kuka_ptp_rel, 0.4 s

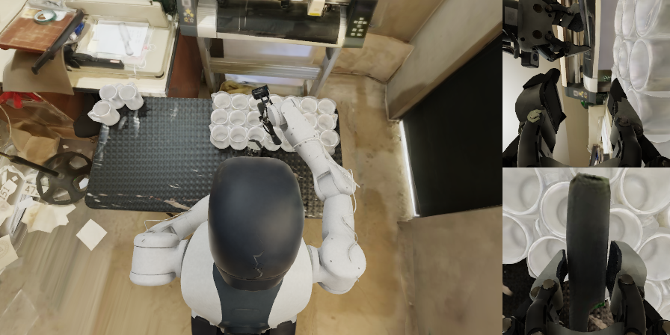R joints -20 -77 36 -65 -42 13 74, 604 -55 180, 42 21 -88, 45 -89 0, 41. L joints 72 -72 -34 -97 163 4 -35, 462 -11 178, 94 -34 0, 0 0 -100, 46. Camera 30 0 1220, 30 0 -95, 4 -100 1

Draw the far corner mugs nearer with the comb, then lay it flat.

R: PTP_REL {A1 2.14, A2 -4.54, A3 -4.90, A4 2.06, A5 1.74, A6 5.03, A7 -1.43}
R: GRIP(0.0)
L: GRIP(45.6)
